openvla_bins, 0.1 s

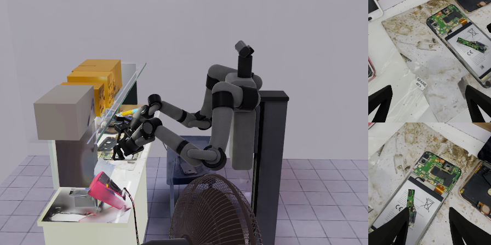R -298 96 1915, -57 81 -9, -53 -29 80, 45. L -271 142 1768, -56 50 65, 62 -27 74, 83. Base. Camera 810, 0 -94 -34

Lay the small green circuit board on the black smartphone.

130 125 127 126 124 128 171 128 128 128 128 128 128 240 128 128 128
